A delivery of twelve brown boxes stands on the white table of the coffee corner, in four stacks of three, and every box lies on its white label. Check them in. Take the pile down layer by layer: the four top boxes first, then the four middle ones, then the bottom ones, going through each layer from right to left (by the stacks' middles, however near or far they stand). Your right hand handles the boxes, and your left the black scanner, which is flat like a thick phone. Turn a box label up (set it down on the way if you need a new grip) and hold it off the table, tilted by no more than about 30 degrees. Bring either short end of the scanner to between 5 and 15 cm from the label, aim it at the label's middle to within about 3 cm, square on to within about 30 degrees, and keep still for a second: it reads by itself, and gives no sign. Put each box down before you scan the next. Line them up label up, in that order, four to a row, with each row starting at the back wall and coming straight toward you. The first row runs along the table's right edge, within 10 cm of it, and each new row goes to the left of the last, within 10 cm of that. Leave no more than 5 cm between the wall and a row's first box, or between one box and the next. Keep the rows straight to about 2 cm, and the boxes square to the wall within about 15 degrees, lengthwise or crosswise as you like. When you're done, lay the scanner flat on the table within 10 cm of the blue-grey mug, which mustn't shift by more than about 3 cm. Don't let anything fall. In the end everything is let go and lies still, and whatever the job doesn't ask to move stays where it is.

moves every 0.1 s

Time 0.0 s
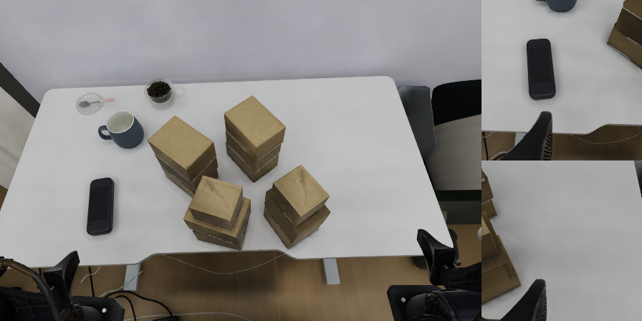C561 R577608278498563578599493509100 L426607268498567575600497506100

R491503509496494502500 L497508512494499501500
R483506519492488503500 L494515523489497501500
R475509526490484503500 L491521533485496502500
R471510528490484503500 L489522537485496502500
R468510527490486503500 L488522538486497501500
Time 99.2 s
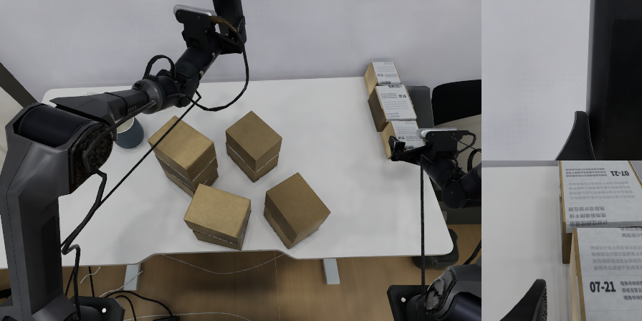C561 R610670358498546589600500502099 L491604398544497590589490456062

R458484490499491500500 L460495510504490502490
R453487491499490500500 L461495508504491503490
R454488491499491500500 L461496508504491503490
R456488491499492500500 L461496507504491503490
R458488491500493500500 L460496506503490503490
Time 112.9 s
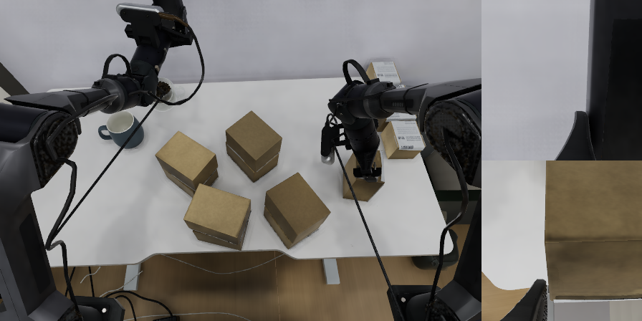C561 R576658334546589495516497599099 L459601402520492598598501480062

R498479494500515504500
R500491493500521505500
R502498493501525505500
R502501493501527505500
R502503493501527505500
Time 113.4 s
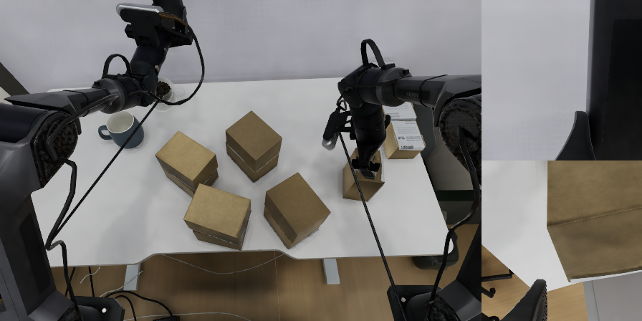C561 R576653333538591486542497591099 L459601402520492598598501480062

R502505493501527505500
R502506494501527505500
R502507494500527505500
R501507494500527505500
R501507494500528505500
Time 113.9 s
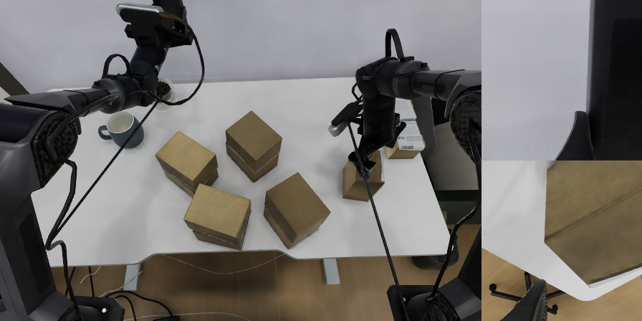C561 R577654331527594477571497571099 L459601402520492598598501480062

R501507494500528505500
R501506495499528505500
R501506495499527505500
R501506495499527505500
R501506496499527505500
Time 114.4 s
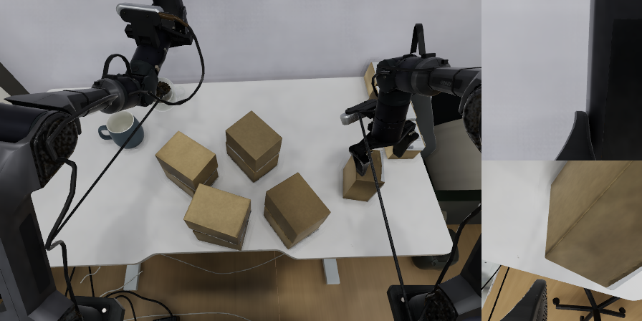C561 R578655329512595471591501541099 L459601402520492598598501480062

R501505496499527505500
R500505496499527505500
R500505497498528505500
R500505496498528505500
R500505496497528505500
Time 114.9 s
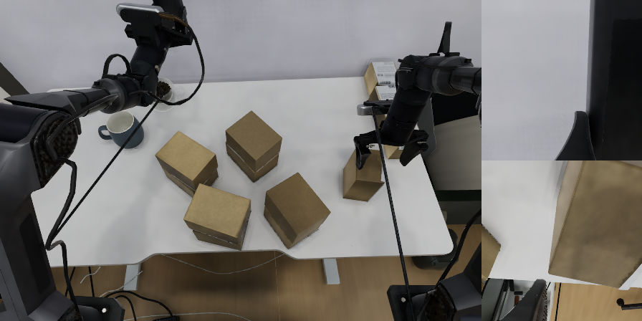C561 R579655329497595470600505506099 L459601402520492598598501480062

R500505496497527506500
R500505496496527506500
R500505495496527506500
R500505495495527506500
R500504495495527506500
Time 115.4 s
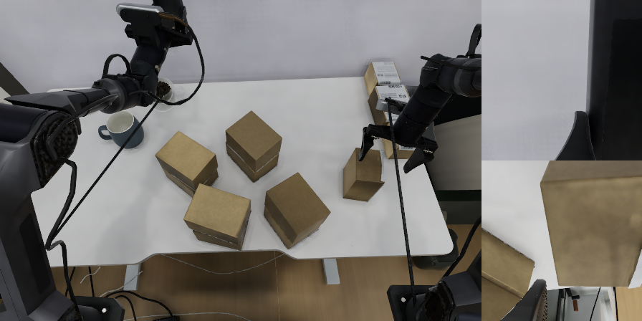C561 R580655329481594472595511471099 L459601402520492598598501480062

R500504496495527506500
R500504495494527506500
R500503496494527506500
R500503497494527506500
R500502498494527507500
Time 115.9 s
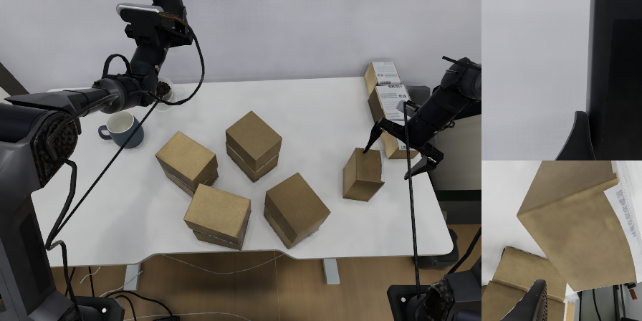C561 R581655329467591477579513440099 L459601402520492598598501480062

R500502498494527507500
R500502498493527507500
R500501499493527507500
R501501500493527507500
R501501500493527507500
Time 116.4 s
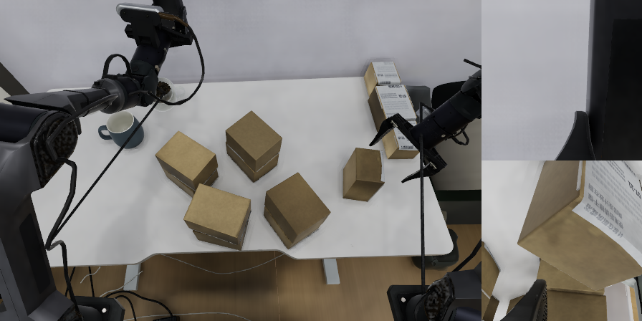C561 R582654330454587484552512416099 L459601402520492598598501480062

R501501500493527507500
R501501500493527507500
R502500502494527507500
R503499503494527507500
R504498504494527507500
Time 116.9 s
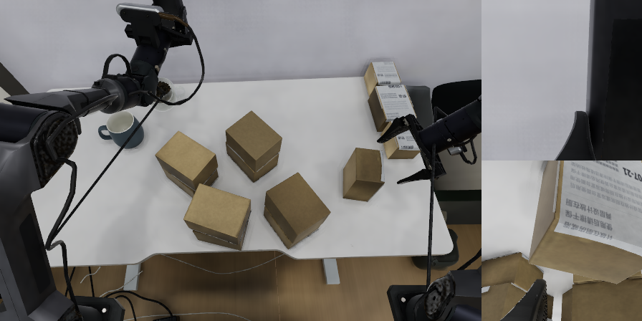C561 R582653330443582494520507402099 L459601402520492598598501480062

R504498505494527507500
R504498505494527507500
R505498504494527507500
R503499503496519505500
R502500502498511503500
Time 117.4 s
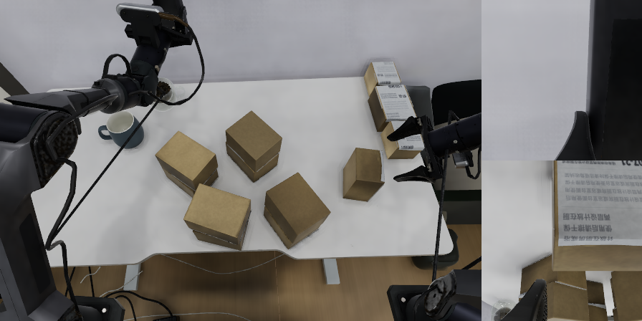C561 R584652332438578506490500401099 L459601402520492598598501480062

R500500501499505501500
R500501501500504501500
R500501501500504501500
R500502500499503501500
hold
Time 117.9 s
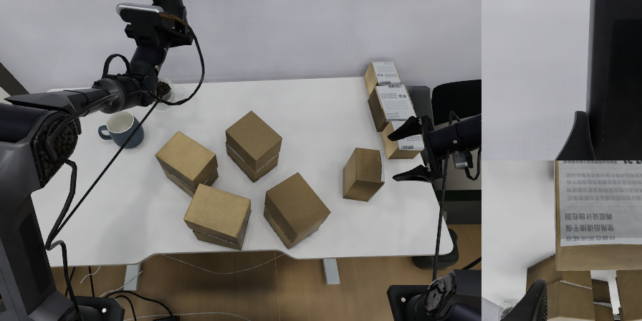C561 R584652332438578507487499401099 L459601402520492598598501480062

hold
hold
hold
hold
R495511501500502501500
R490522501500504501500
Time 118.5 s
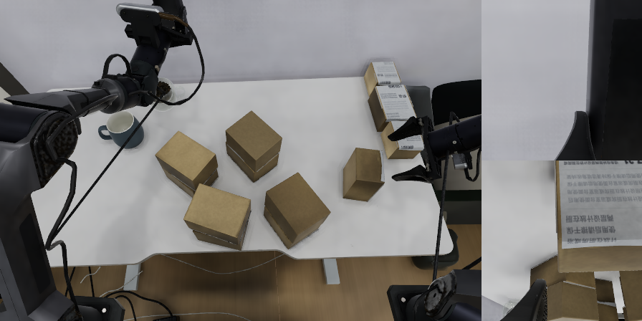C561 R584653332438578509484499401099 L459601402520492598598501480062

R486530502500503501500
R484533502500501500500
R483533503
R483533503
R484532504
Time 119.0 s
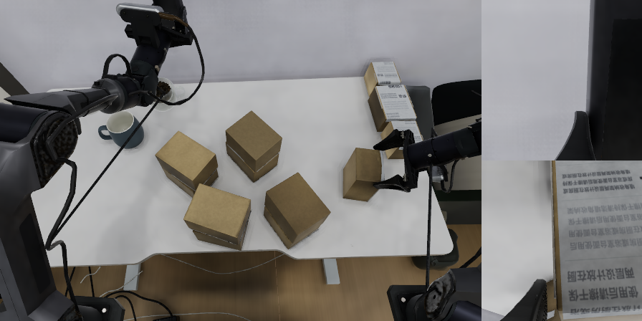C561 R579666333438578511479498402099 L459601402520492598598501480062

R484532503
R488521502
R492511500
R495504500501498501461
R497502499501498501461
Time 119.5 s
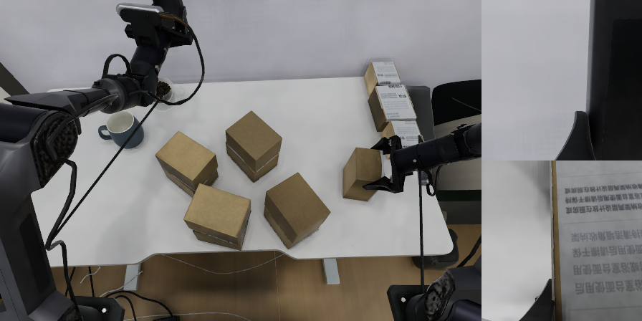C561 R575672334438577511480498402082 L459601402520492598598501480062

R497502499500498500476
R497502498500498500482
R497502498500498500482
R498502498500498500482
R498491498501497499490 L514501498500503500490
R498479498501496497490 L528502496499506499490
R497479499503491491490 L539503494498508498490
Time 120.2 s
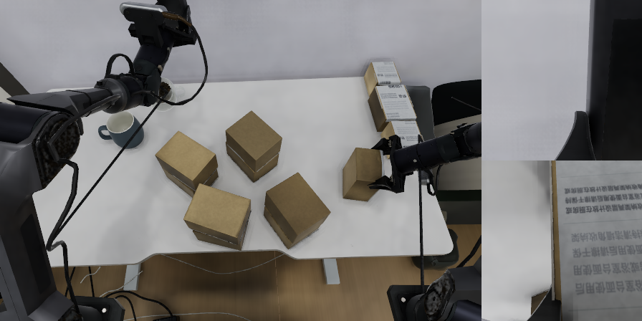C561 R575670333439579510483500401080 L463600402523491597597500477062

R497480501505488486490 L545506493497509498490
R498486503506486484490 L545509493496509498490
R499489504507486483490 L543511493496509499490
R500489505508487482490 L542511492496509499490
R500489506509487482490 L541510491496509499490
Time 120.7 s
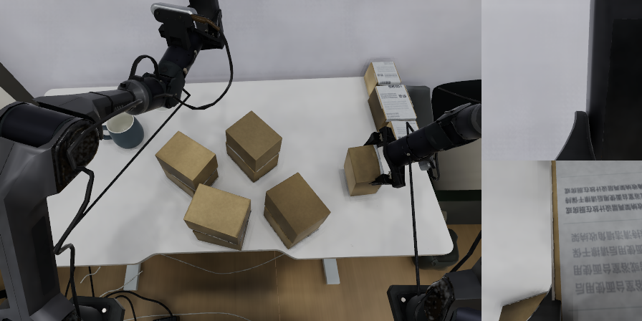C561 R573667333455589506505510401080 L481601399535492593593497465062

R501488507509487482490 L541510489496509499490
R502488507510487482490 L541510488495509499490
R502488508511487482490 L541509487495509499490
R502488508511487482490 L541509487496509499490
R503488509512487482490 L541509486496508499490
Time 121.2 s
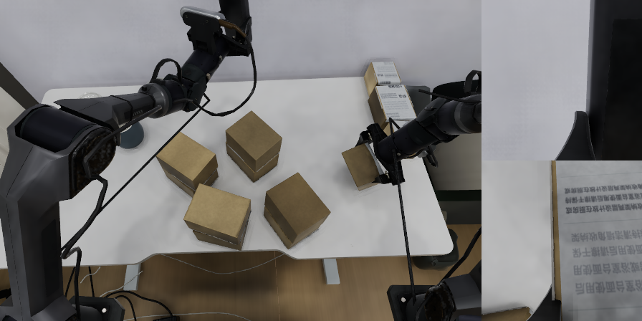C561 R572665334475596510529517406080 L498603394546494589588493454062

R503487509513487483490 L540510485496508499490
R503488509514486484490 L540510484495508499490
R502488510515486484490 L539510483495508499490
R501489511516485485490 L538510483496509500490
R501490511516485487490 L538509482496509500490
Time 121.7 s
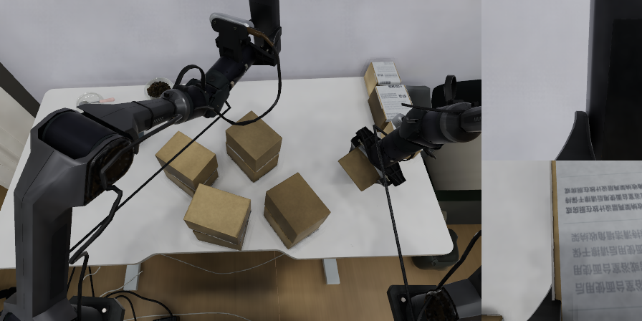C561 R572665334491598520553522418080 L514604388556496583582489444062

R500490512517484488490 L538509481496508500490
R498490512517483488490 L538509480496508500490
R497491513518482488490 L537509478496508500490
R495491514518483489490 L536509478495508500490
R495490514519484489490 L536509477495508500490
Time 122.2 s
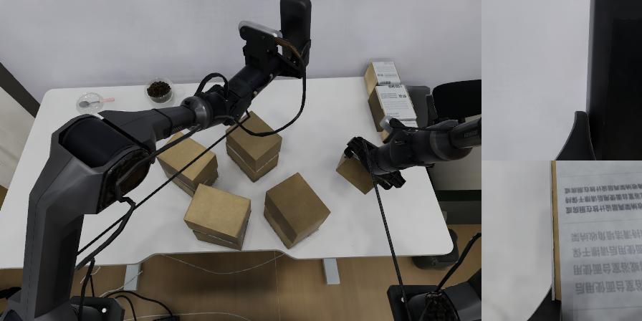C561 R571666334498593536574525438079 L529606380565499576575486436062

R496490513519483488490 L536509477496508500490
R497490512519484487490 L535509476496508500490
R497490512518485487490 L534509475496508501490
R496491511518485487490 L534509474496508501490
R495492511517485487490 L533509474496508501490
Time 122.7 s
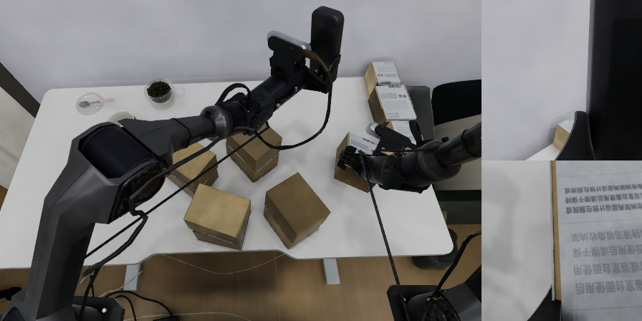C561 R569666334502585553591521463079 L544607370573501568567482428062

R495491510517485487490 L533509473496507501490
R495491510517485487490 L532509472496507501490
R497490510514490491490 L521508481497505501490
R497489511513491492490 L519507483497505500490
R496489510513491493490 L517507485497504501490
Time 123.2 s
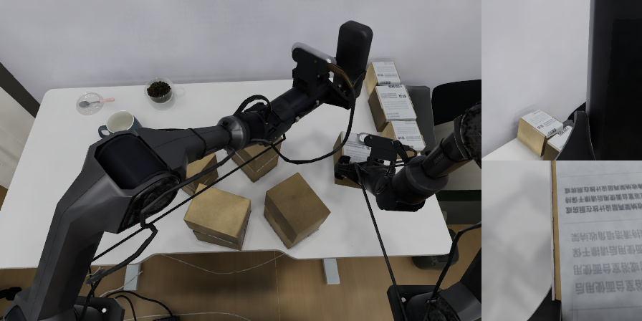C561 R569666335504576565598511481079 L554608361579502561560480423062

R496490509513491492490 L517507485497504501490
R496490509510493495490 L513506488497503501490
R495490509510494496490 L511506489498503501490
R495490509509494497490 L509506490498502501490
R495490509509494497490 L509506491
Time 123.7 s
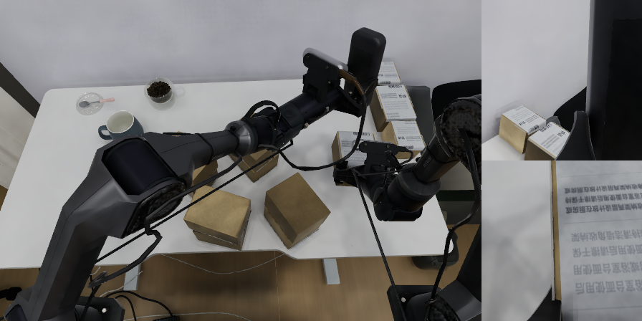C561 R568666335504571571599504490079 L559609356581503558557479421062

R495489508509494497490 L509506491498502501490
R495490508508495498490 L508506492498502501490
R495490508508495498490 L507506494
R495490508508495498490 L507506494498501501490
R495490508508496498490 L507506494
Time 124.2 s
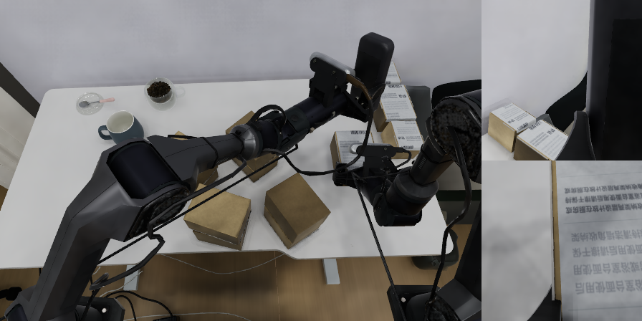C561 R568666335503567574600500496079 L562609353583503556555478420062

R495490507507497499490 L505505495
R496490508506498501490 L502505498
R497490508505499501490 L501505500
R497490508505499501490 L500504501
R496490507505499501490 L500505501
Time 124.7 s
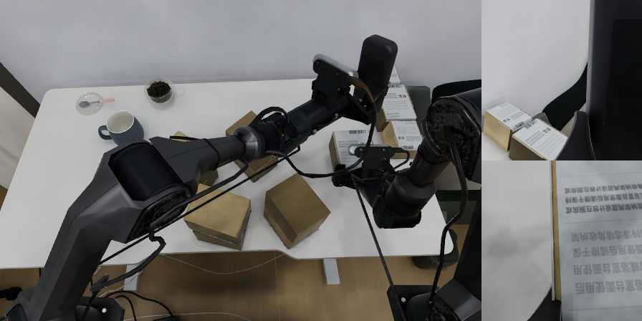C561 R567666336502566575600499498079 L563610352583504556555477419062

R497491507505499501490 L500505501
R498492506504499501490 L500504500
R499495504 L500503500
R499497502
R500498501
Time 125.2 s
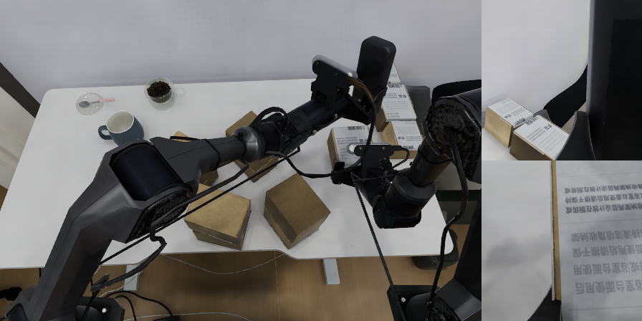C561 R566664337501563577600499500079 L563611353583505556555477420062

hold
hold
hold
hold
hold
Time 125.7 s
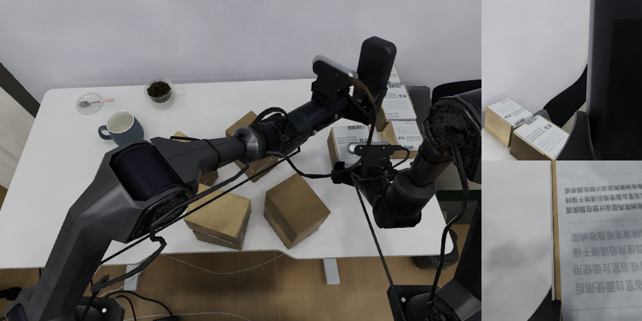C561 R566664337501563578600499500079 L563611352583505556555477420062

hold
hold
hold
hold
hold
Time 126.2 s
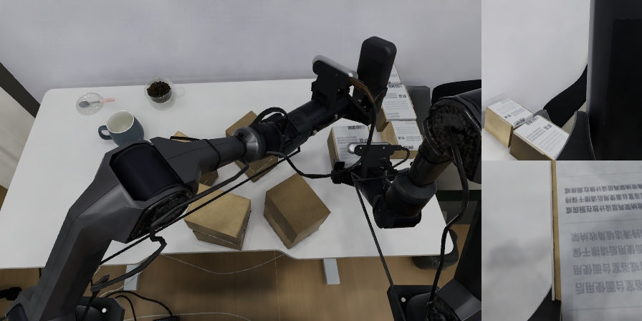C561 R566664337501563578600500500079 L563611352583505556555477420062

hold
hold
R513499495498500500490 L491499509501498500490
R525498489497499500490 L481497518503496500490
R534499484497498499490 L472497526504494500490
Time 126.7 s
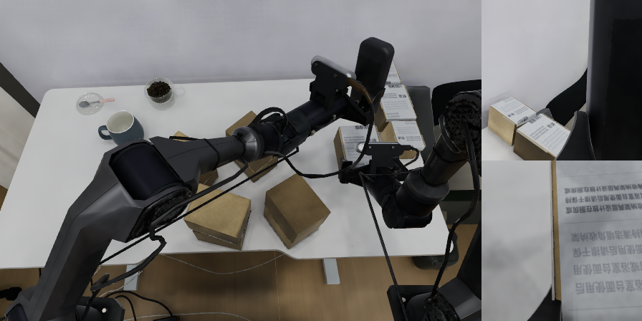C561 R572663336501564577600501498079 L561612354582506557557478420062

R535501481496497499490 L466493530505492500490
R534500481497497499490 L464488531506492499490
R534500482498497499490 L465484529506492498490
R533501482498497499490 L466482526506492498490
R533501482498497499490 L466483524506492498490
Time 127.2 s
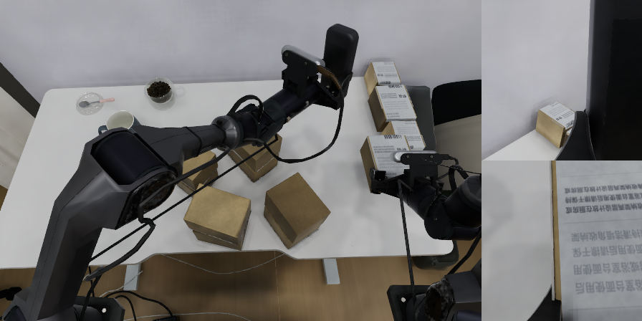C561 R588663329501566575600501498079 L548612365575504566565483426062

R533504484497497499490 L465484524507492498490
R534509486497497499490 L464485524507492498490
R533516492498497499490 L463486523506491499490
R533520499500497499490 L462486523506491499490
R532525504501497499490 L462485521506491499490
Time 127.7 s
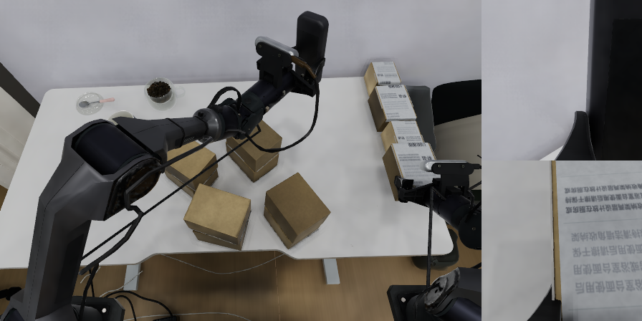C561 R603666325500567574600501498079 L534611374567501574573489433062

R531527506502498499490 L461485521507491499490
R526529507503498499490 L461485520507491500490
R523530507504498499490 L460485519506491500490
R513528506503498499490 L462486517506492500490
R506524506 L466486514506493500490
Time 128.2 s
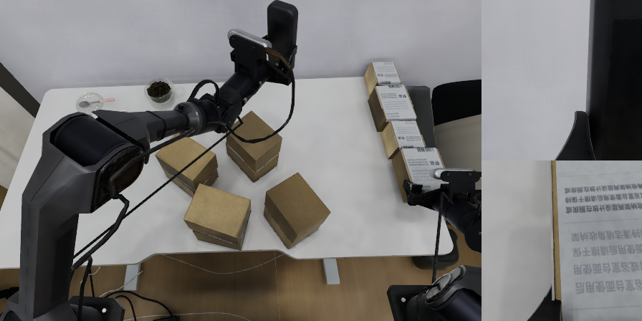C561 R613677328500564577600502499079 L519609381559498581581494441062

R500519506 L472487511505494500490
R500513504 L481489506504496499490
R499509503 L484489505503496499490
R500508502 L485489504503497499490
R500508502 L485489505504497499490
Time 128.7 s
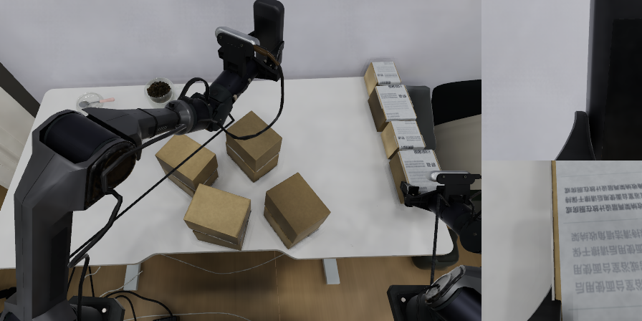C561 R613681329499563578600502499079 L513608384555496583583497445062

R500508502 L485489505504497499490
R500507502 L486489504503497499490
R500507502 L486490504503497499490
R500507502 L486490504503497499490
R500507501 L488490503503497499490
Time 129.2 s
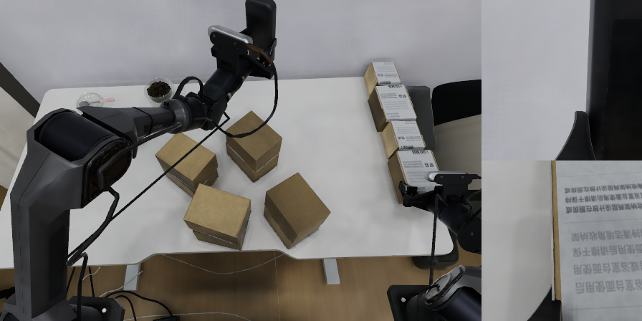C561 R612682329499563578600502500079 L509608385552495585585499448062

R500506501 L491490502502498499490
R500505501 L493490501
R500504501 L494490501
R500504501 L494491501
R500504501 L494492501
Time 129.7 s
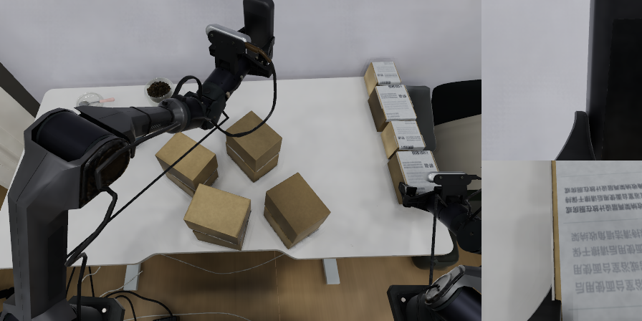C561 R613683329499563578600501500079 L508607385551495586586499448062

R500502501 L496493500
L498495500
L499497500
hold
hold
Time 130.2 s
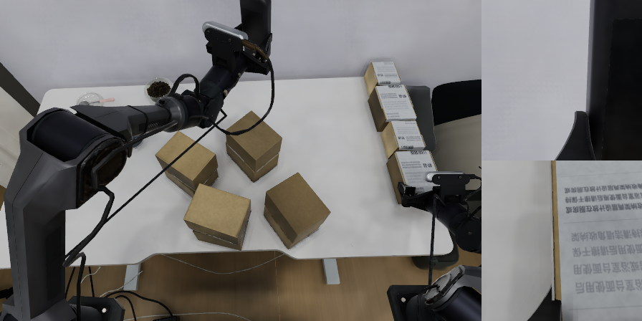C561 R612683330499563577600501500079 L507605386551493586586499449062

hold
R500500500500500500521
R500500500500500500521
R500500499500500500515
R500501498
